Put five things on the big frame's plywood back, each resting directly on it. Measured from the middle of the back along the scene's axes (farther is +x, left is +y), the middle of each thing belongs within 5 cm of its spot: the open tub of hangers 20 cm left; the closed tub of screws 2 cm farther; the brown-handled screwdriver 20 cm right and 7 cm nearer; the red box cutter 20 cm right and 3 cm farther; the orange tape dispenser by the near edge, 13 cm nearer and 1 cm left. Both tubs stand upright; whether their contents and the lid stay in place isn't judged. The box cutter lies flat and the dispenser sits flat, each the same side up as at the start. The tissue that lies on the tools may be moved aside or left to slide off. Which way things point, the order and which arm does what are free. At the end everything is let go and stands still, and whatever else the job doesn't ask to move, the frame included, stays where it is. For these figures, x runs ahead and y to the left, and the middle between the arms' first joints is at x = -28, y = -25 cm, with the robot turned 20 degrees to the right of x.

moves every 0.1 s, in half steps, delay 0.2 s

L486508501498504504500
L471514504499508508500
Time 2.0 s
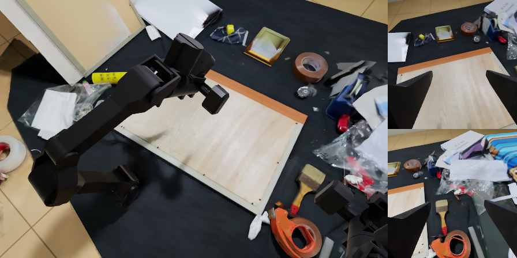C565 R587632270553564556571502430086 L511635351552567553570502428087

L451524504495514514500
L439530506495516516500
L422538509493522520500
L410544510494526525500
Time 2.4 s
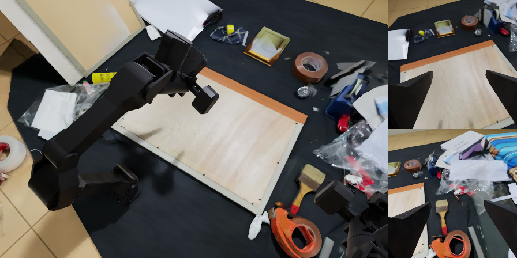C565 R587632270553564556571502430086 L501639352550573547564505423086

L396550511492530529500
L386556511491532532500
L380558513491532532500
L378558514491534532500
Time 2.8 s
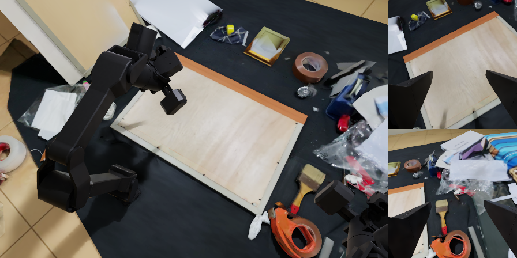C565 R587632270553564556571502430086 L481648355544584532546510412086

L376558515490534533500
L378558514490534533500
L378560514490534533500
L378562514492534533500
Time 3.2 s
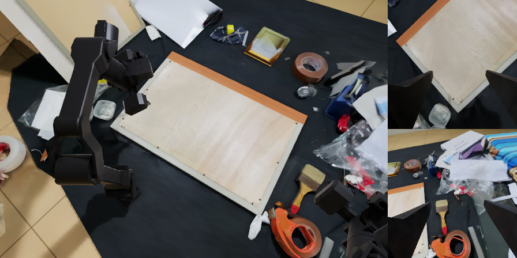C565 R587632270553564556571502430086 L456660357532593516521510403086

L382562516492532533500
L384562515491532532500
L400560513492528529500
L411556512494526525500
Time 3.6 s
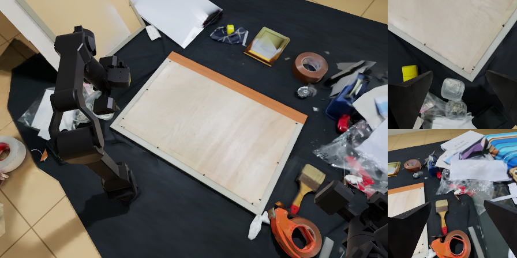C565 R587632270553564556571502430086 L432672360514599505497505400086

L433550510493520520500
L445546506495516516500
L464536505497510510500
L474528502499504506500
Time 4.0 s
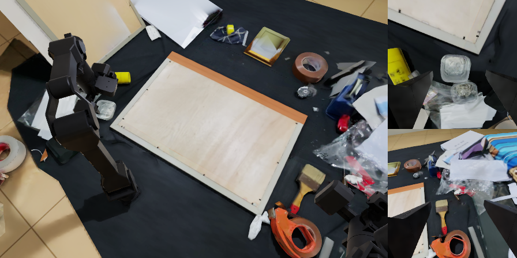C565 R587632270553564556571502430086 L418683362500600499481499402086

L487512502
L497504500
hold
hold
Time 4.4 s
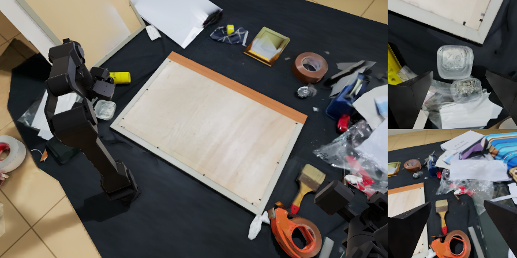C565 R587632270553564555571502430086 L414686362498600499479499402086

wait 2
L502510503500504500500
L502518506
L503530508500508500500
L505538506500510500500
L504542505499508498500
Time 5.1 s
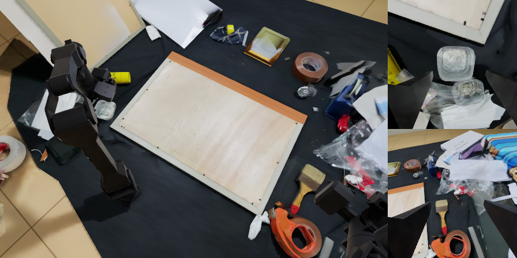C565 R587632270553564555571502430086 L415689363498600500476499403086

L500540503
L500532500
L502526499
L500518500
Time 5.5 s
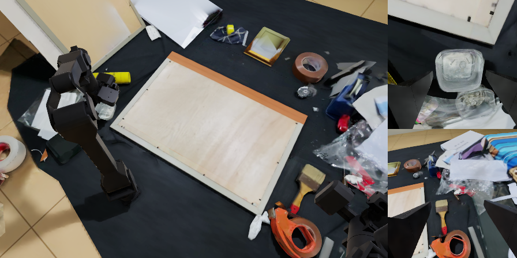C565 R587632270553564555571502430086 L415697364499600499472499404086

L500514500
L500508500
L500504500
hold
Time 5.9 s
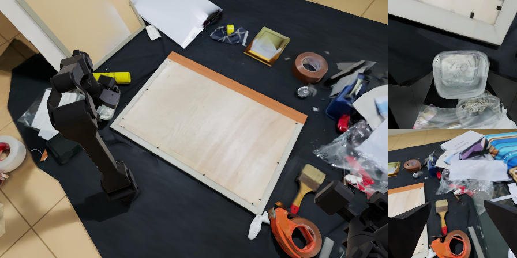C565 R587632270553564555571502430086 L415700364499600499472499404086

hold
L500500500500500500495
L500500500500500500495
L502502499500500500494
L502500499500500500494
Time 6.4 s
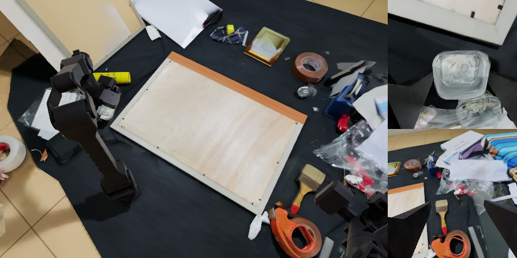C565 R587632270553564555571502430086 L415700364499600499472499404078

L500502500500498500494
L498500501500500500494
L500498500500500500495
L500498500501500502495
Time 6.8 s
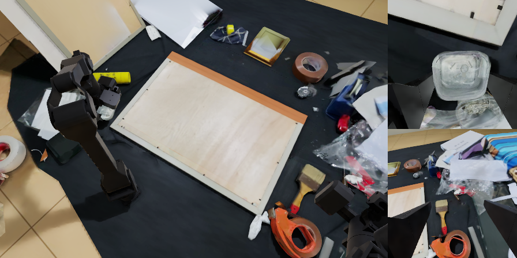C565 R587632270553564555571502430086 L415700364499600499472499404073

L503490500500500500494
L504482502500500500495
L505468504501500502495
L508460501500500500507
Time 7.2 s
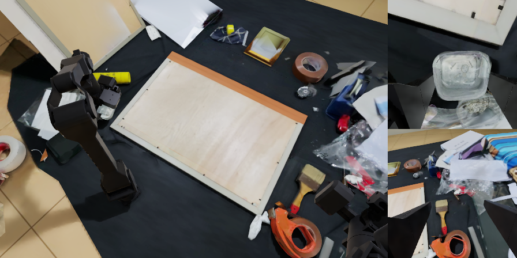C565 R587632270553564555571502430086 L415698364498600499472499404071

L508452501
L510450503
L508456501
L507464500
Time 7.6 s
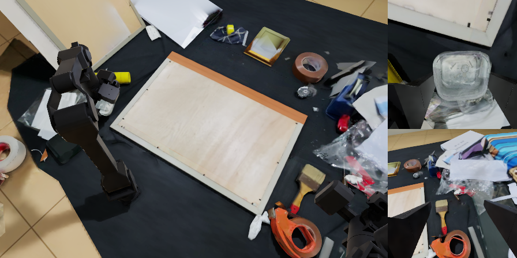C565 R587632270553564555571502430086 L417689364499600499472499404071

L503480500
L501492502
hold
hold
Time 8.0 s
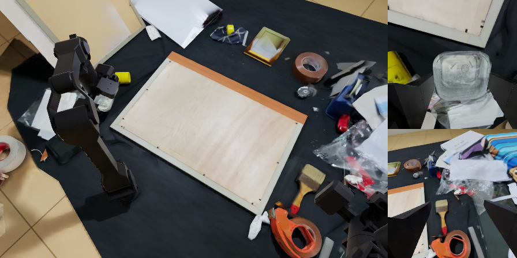C565 R587632270553564555571502430086 L418685365499600499472499404071

hold
L513496498
L528492497
L546486498
L556484495
L572484493
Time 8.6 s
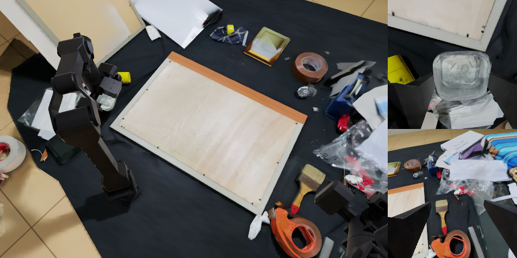C565 R587632270553564555571502430086 L423683365498600499472499404071

L585484494
L602488493
L613492490499500498500
L620496490
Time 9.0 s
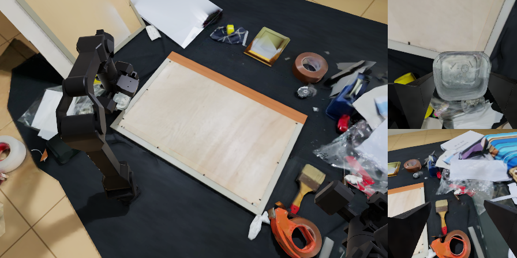C565 R587632270553564555571502430086 L440680363498600499472498404071

L624498489
L628500491500500497500
L628502491
L626500491
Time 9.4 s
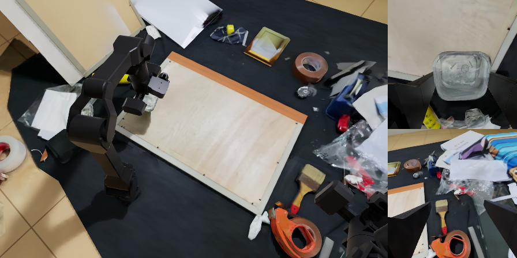C565 R587632270553564555571502430086 L464679361497600499472498404071

L627500490
L626506491
L626510491500500497500
L612518493
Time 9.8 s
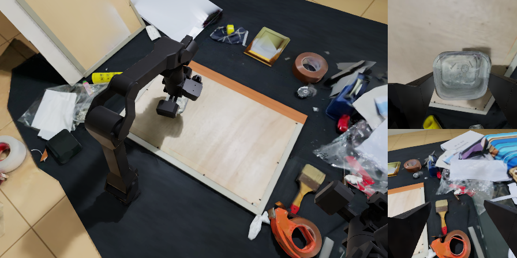C565 R587632270553564555571502430086 L490680359497600499472499404071

L601526494
L576538495
L559546496
L533544498
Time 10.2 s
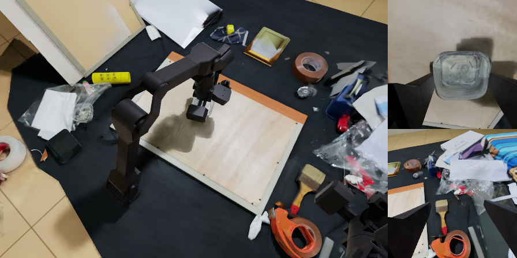C565 R587632270553564555571502430086 L510686358497600500472499404071

L517540500
L506532498
L504524499
L503516500
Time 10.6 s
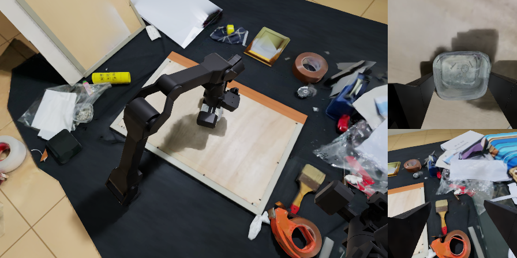C565 R587632270553564555571502430086 L514694357497600500472499404071

L503512500
L500506500
L499502498
hold
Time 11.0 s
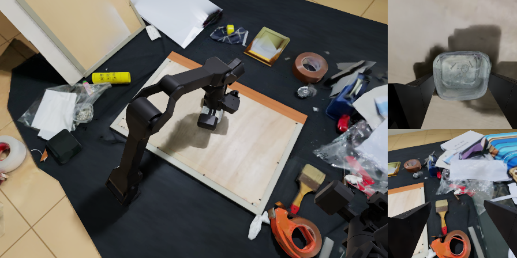C565 R587632270553564555571502430086 L514696357497600500472499404071

hold
hold
L500498500500500500516
L500498500500500500516
L500500500500500500509
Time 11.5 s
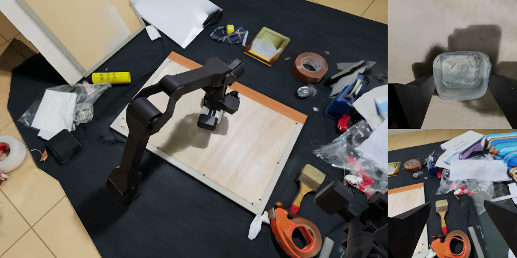C565 R587632270553564555571502430086 L514696357497600500472499404077

hold
hold
hold
hold
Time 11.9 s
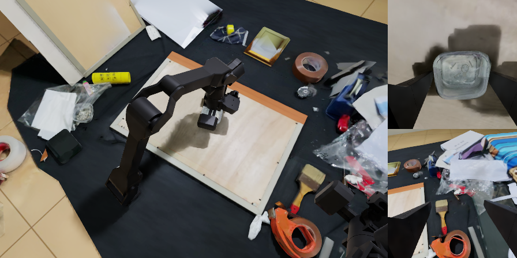C565 R587632270553564555571502430086 L514696357497600500472499404086

hold
L500482500
L498466501
L501444502
L499432498500498500500
L476420501500480500500
L453418500500462500500
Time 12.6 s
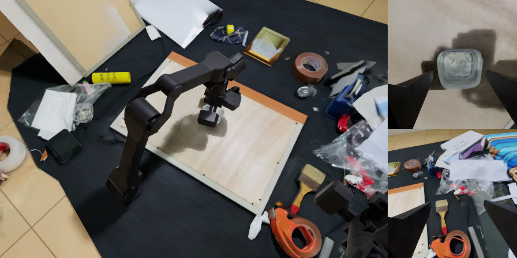C565 R587632270553564555571502430086 L515687357497600500472499404086

L411440502500448500500
L382466503500444500500
L364490502500442500500
L362500503500442500500
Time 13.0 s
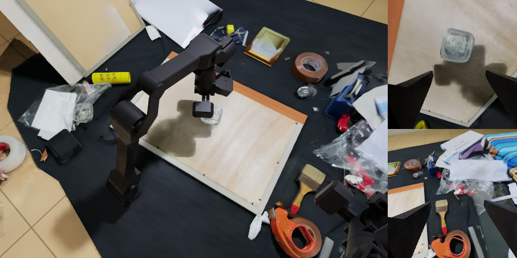C565 R587632270553564555571502430086 L499674358497600500504500400086

L362506503500442500500
L362506503500442500500
L364506502499442498500
L364508502499442498500
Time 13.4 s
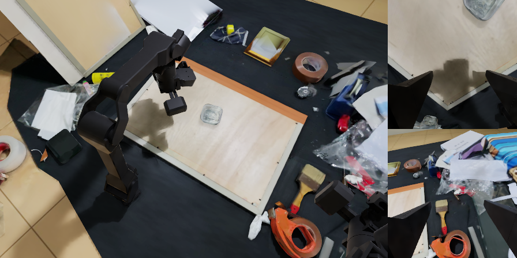C565 R587632270553564555571502430086 L473674359497600499543500410086

L362508503500442500500
L364508502500442500500
L364506502500442500500
L363508500499442498500
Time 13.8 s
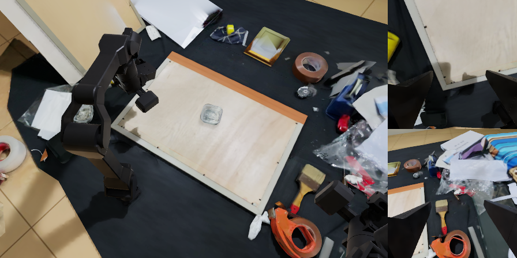C565 R587632270553564555571502430086 L446675360498600498575500434086

L364512502500444500500
L370516503500446500500
L385520504500452500500
L398524504500456500500
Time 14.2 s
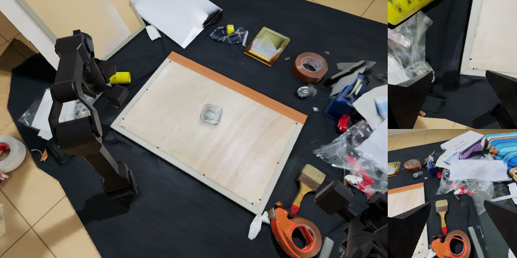C565 R587632270553564555571502430086 L420678361499600497595500468086

L420526503499464498500
L434526502499470498500
L451520502500482500500
L466518501500492500500
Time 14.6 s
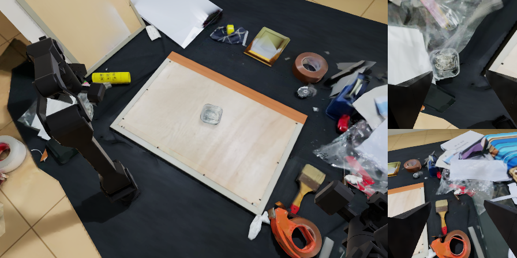C565 R587632270553564555571502430086 L402683361500600497600500494086

L483510500
L496504501
hold
hold
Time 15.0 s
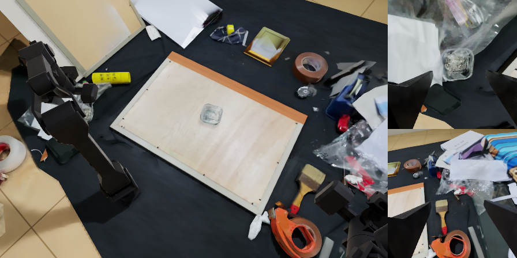C565 R587632270553564555571502430086 L398685361500600497600500498086

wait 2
L499510498
L500522497500496500500
L500534497500494500500
L502542499500494500500
L502544499
